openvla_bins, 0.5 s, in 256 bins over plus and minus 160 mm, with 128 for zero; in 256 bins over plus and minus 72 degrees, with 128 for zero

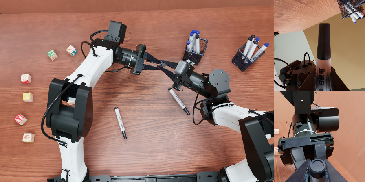R 82 -86 748, -87 -47 16, 47 -88 -7, 14. L 78 -89 798, 96 22 20, 24 -97 -6, 14. Camera 896, -3 -35 -94

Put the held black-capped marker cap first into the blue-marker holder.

128 127 127 127 128 129 22 128 129 128 128 128 128 91
